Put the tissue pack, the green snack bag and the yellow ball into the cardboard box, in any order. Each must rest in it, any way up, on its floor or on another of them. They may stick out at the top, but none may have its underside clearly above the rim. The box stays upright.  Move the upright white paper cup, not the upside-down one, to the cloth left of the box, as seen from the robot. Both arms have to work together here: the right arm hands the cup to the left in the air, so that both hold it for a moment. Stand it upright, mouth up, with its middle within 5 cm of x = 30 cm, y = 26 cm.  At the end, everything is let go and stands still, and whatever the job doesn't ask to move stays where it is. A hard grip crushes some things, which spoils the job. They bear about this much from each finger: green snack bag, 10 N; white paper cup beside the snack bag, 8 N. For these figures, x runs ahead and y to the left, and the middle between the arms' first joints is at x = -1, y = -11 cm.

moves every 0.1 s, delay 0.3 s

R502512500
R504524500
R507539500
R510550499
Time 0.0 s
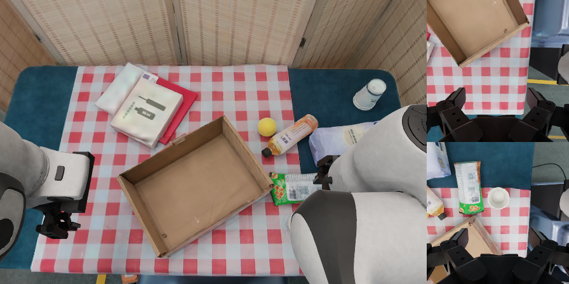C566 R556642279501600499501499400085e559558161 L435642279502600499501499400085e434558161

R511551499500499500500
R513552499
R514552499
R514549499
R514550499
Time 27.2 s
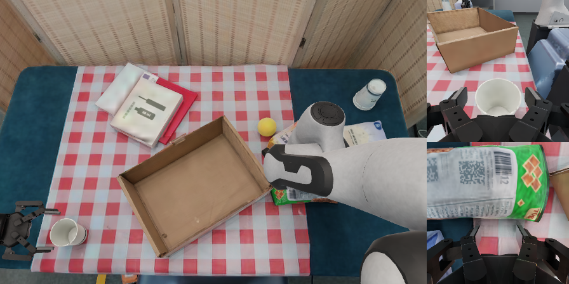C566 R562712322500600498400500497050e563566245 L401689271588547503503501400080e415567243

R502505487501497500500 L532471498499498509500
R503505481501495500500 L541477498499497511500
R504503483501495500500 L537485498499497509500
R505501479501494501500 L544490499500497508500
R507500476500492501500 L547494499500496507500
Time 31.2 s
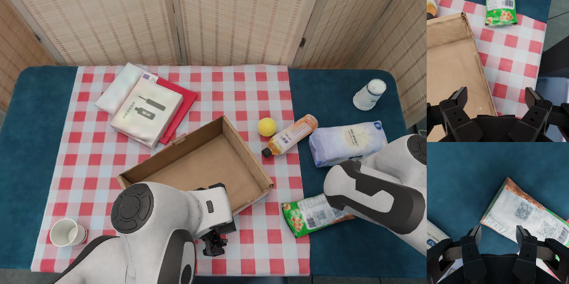C566 R596700299497600501441499419050e570555223 L508674274537593507524498403080e436550190

R512497496500481504500 L547509510498496507500
R509497496500483504500 L542509509498496506500
R509498496500482504500 L546509508498497506500
R509499497500481505500 L549509508497497506500
R507500497500484505500 L543508507497497506500
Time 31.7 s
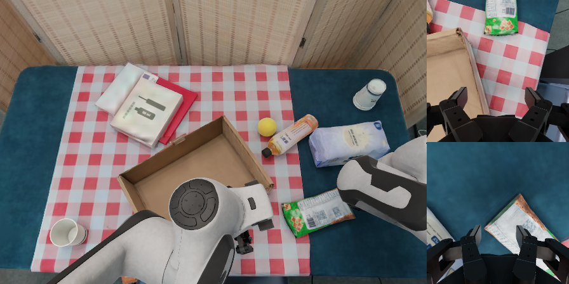C566 R602699298496600500463499407050e571555222 L523674276527596507527499404080e444551199

R508501498500483505500 L547508506496496506500
R508502498500481505500 L548509506496496508500
R506503498500483505500 L543509505496496507500
R506504499500482505500 L545517504496497506500
R507504499500479505500 L545526503496497506500
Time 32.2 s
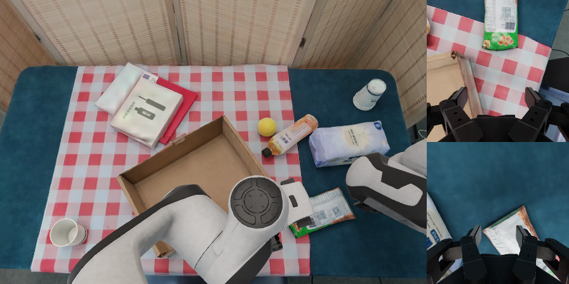C566 R605698297494600500482499402050e572555222 L536675277520598508530501405080e449552208

R505504499500483505500 L535526503496498505500
R505504500500483505500 L527535503496498503500
R505504500500484505500 L518540504497499502500
R504504500500484505500 L512541504
R502504500500488505500 L511532503
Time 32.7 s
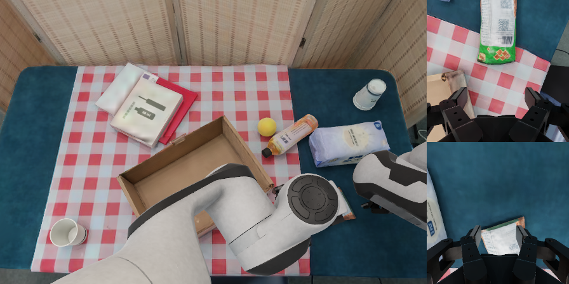C566 R608698297493600498507499400050e574555223 L549680277513599506533501406080e456557221

R502504500499490504500 L511528502
R501504500499491504500 L511524502
R501504500499491504500 L511522503e509513519
R502503499500492504500 L511521503e509513519
R502503499500492504500 L510519503
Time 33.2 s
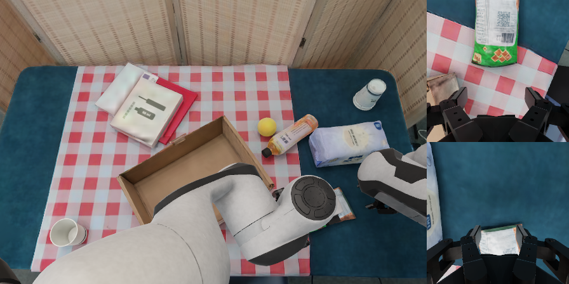C566 R610698297492600497521499402050e575556223 L550690278511599504533500406080e461561228

R501503499500493504500 L510517502
R500503499499494504500 L510516502
R500503500499494504500 L509516502
R500503500499495504500 L509515503
R500503500500496503500 L509513503
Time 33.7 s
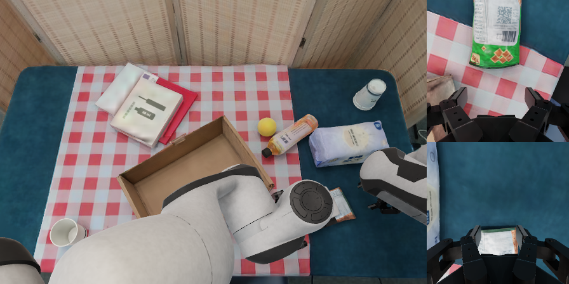C566 R611699297491600497529499404050e575556224 L550695278510599504533501406080e462563231

R500503500500497503500 L509510503
R499503500500498503500 L509508503
R499503500500498503500 L509506503
R499503500499499503500 L509506503
R499502501 L507506502
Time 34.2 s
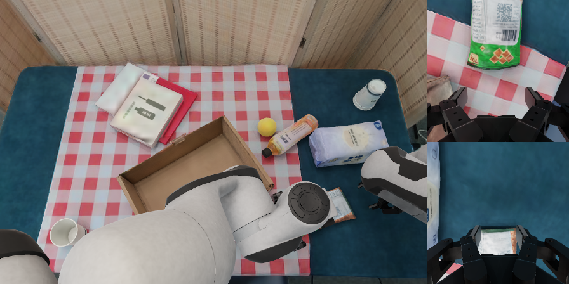C566 R611699297491600496533500406050e576556224 L550698278510599504533500406080e464564233

R498501501 L505505501
R498500502 L503503500
hold
hold
L500498500
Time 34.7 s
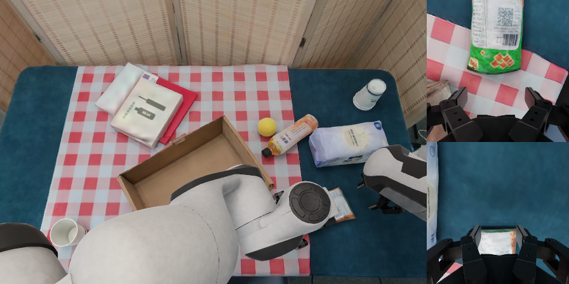C566 R611700297488599495534500406050e577557225 L552700278512599504533500406080e464566234

L499498500
L499498500
L498499500
L498499500
L498499499
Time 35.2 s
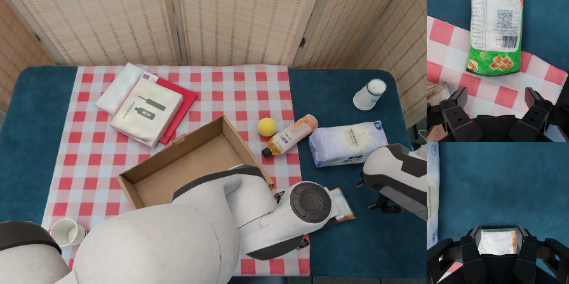C566 R610699297488599495534500406050e577557225 L553700278512599504533500406080e465566235

L498499499
L498498499
R498505499502501496500 L495503501499500504470
R495510500503501493500 L491508503498501507470
R495521500503501493500 L491518503498501507474
R495528499502500494500 L495525503498500505483
R498531499501500495500 L499529501498500503492
R501530500501500496500 L502529500
R503526501501500496500 L504526500
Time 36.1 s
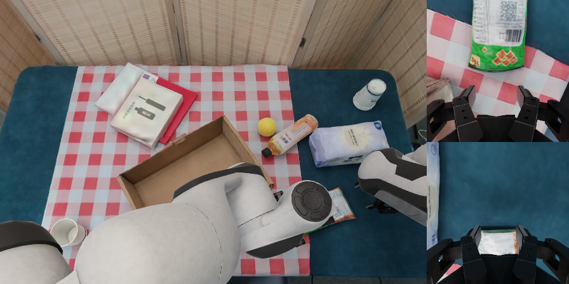C566 R609702297491600497533500406050e577557226 L550701279508600504533501406054e465567235

R504521501501500497500 L506521501
R504517502501500497500 L506517502
R504514503501500496500 L506515503
R504514504501500496500 L506514503
R504511505501500496500 L505511502
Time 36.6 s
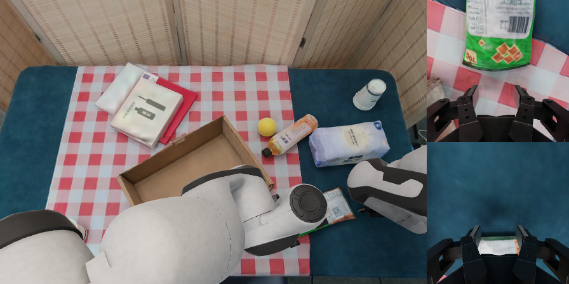C566 R608710296491600497533500406050e580560230 L549709279505600503533501405050e468570238

R503511505501500497500 L505511502
R504511505501500497500 L505511502
R504509505502500497500 L505510502
R504507505502500496500 L505508502
R504506505502499496500 L505506501
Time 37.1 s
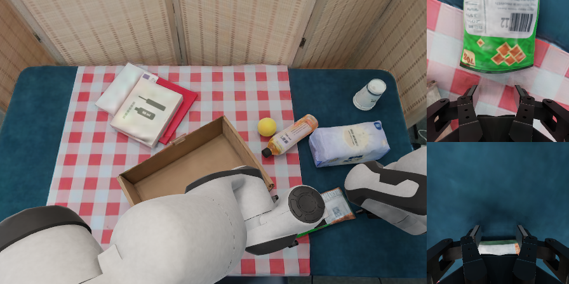C566 R608713296491600496533500405050e582562232 L549712279505600503533501405050e470572240

R504505504501499497500 L505505501
R504504504501499497500 L505504502
R504504504501500497500 L505504501
R503504503501500497500 L503504501
R501503502 L502502500
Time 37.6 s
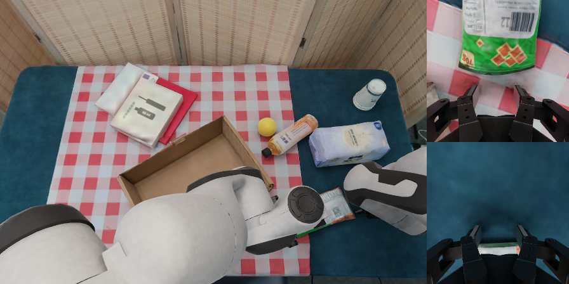C566 R608714296492600497533500406050e582562233 L550714279505600503533501405050e470573241

R500502501
hold
hold
hold
R499498500 L502498501
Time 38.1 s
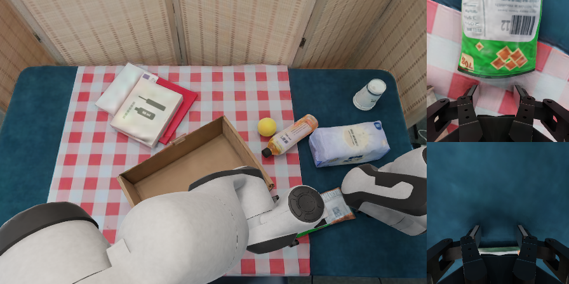C566 R609715297494600498533500406050e583563234 L550714279506600502533500406050e471574241

R498496499 L503495501
R495496498 L506495502
R492496497 L508495502
R489496496 L509496501
R486496495 L509497500
R485496493 L509498500
R483496491 L508498500
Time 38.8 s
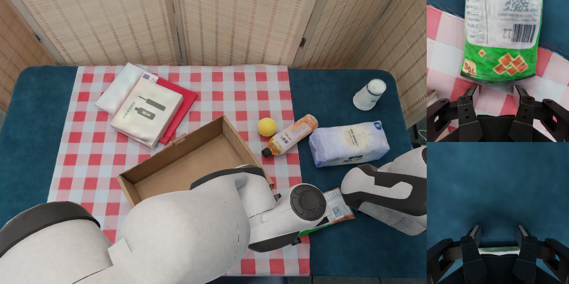C566 R608715297494600498533500406050e582563234 L553714281507600503533501406050e471574242

R484496491 L504498500
R486496490 L501497499
R487490490 L501491499
R488484490 L500485498
R488472491 L501473498
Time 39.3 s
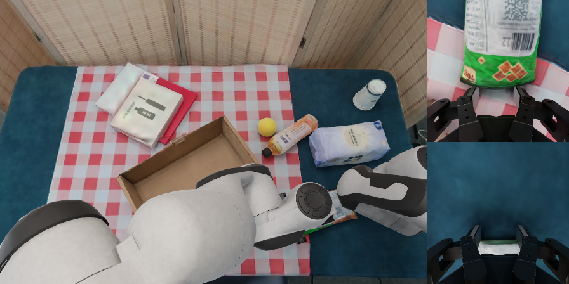C566 R607715298495600499533501406050e581563234 L556714281507600503533500406050e473575242

R489461491498500503500 L501461498499500500500
R488448490497500505500 L500446497500500498500
R486439489496500507500 L498435497501500496500
R485451488497500507500 L496446495501501497500
R482467487497499506500 L494461493
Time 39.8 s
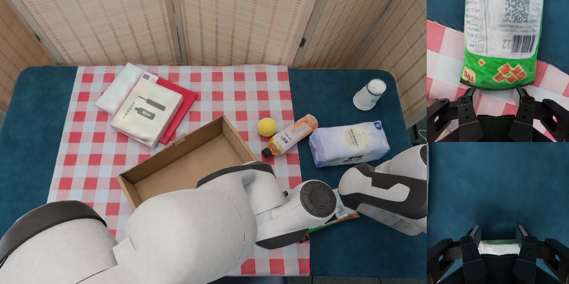C566 R608709298496600499533501405050e579560230 L557709282507600503534501406050e471574241

R481484486497499506500 L493477491
R481495485497499506500 L493488490498503500500
R482498485497499506500 L494491491497503500500
R483498487497499505500 L495492494498503500500
R485496490498499504500 L497492497
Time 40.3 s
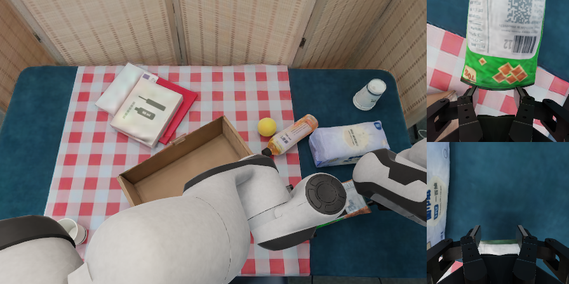C566 R608697299495600499532501405050e574555223 L557698283510599506535502406050e467568236

R489495493 L501493499
R492495495 L504495500
R494497496 L506497500
R495499497 L507499501
R495501498 L507500501
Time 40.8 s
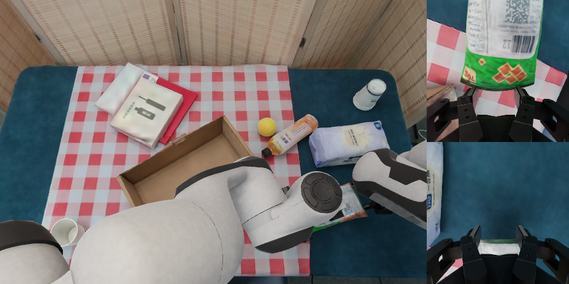C566 R605697296491600497533500406050e573555222 L554696281509600503533500405050e465566235

R495502499 L507501501
R495502499 L507501502
R495501499 L507500502
R496501499 L507500502
R496501499 L508500502
R496501499 L508500502
R496501499 L508500502
R496501499 L508500502
R496501499 L508500502
R496501499 L508500502
R496486499 L508486502
R496472499500501500500 L508472502500499500500
R491451502500501499500 L503451503
R487435504501500498500 L498436505500499501500
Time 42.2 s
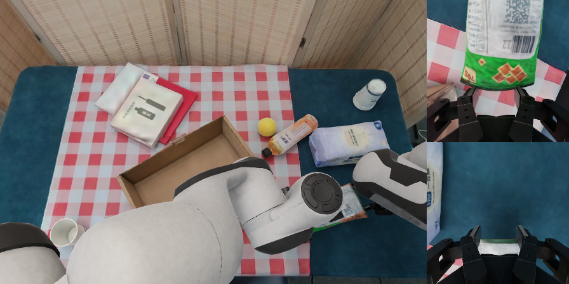C566 R605696295491600497533500406050e571554220 L554695280509600503532500405050e464565234

R474443509 L486444509
R463457513501499498500 L475458512501497500500
R455474515500498499500 L466475513501496500500
R449489515 L463490512500496499500
R448498514498498500500 L463498511500496499500
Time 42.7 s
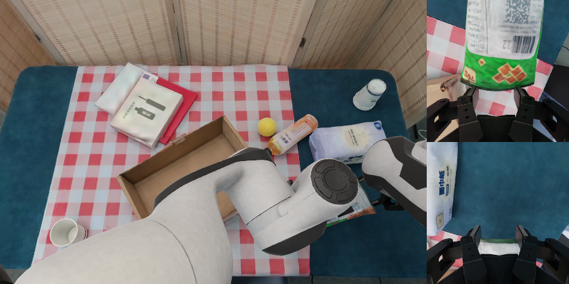C566 R601678297492600498535501406050e563551210 L550677281507600502533500406050e458559225

R448501514498498501500 L465500511500496498500
R461502510 L478500509501497498500
R461501511 L476499510502497497500
R459501513499500501500 L473498512503497497500
R453501516500499500500 L466498515503496497500
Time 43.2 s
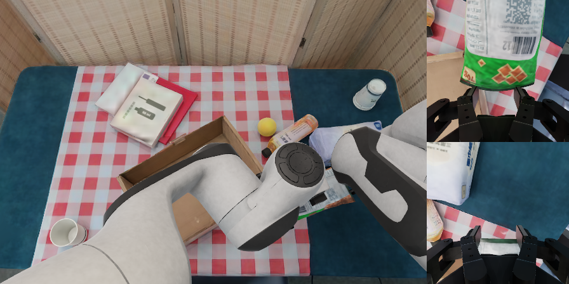C566 R585675302493600497540500408050e558550207 L535675284505600501537499407050e452555218

R462501515 L475498514503497497500
R460500517500499500500 L473498515503496497500
R459501519500499501500 L471498517503496496500
R454502521500498501500 L465498519503495496500
R463503519 L474498517504496496500
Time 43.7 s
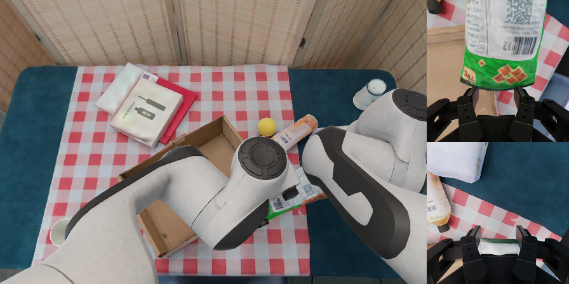C566 R571675305494600497542500409050e556550207 L521675286504600500540499408050e448552212

R461504520 L475498516504496497500
R459504521499498501500 L477497516504496497500
R453504523 L474498516504496497500
R462504521 L482498515503497497500
R459504521499498501500 L478498516503496497500
